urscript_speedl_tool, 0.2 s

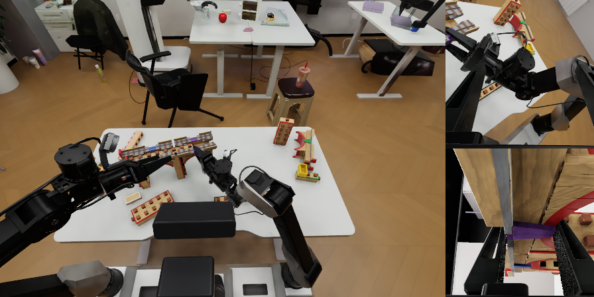R -99 638 494, -62 -1 78, 1 100 2, 38. L -160 434 312, 73 19 65, 60 -63 -49, 83. Camera 804, 1 78 63, 100 -1 0

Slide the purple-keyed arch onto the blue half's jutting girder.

speedl(in_tool([-0.005, -0.002, 0.004, 0.05, 0.01, -0.01]), a=5) # right
rq_move(255) # right
speedl(in_tool([0.000, 0.000, 0.000, 0.00, 0.00, 0.00]), a=5) # left
rq_move(29) # left
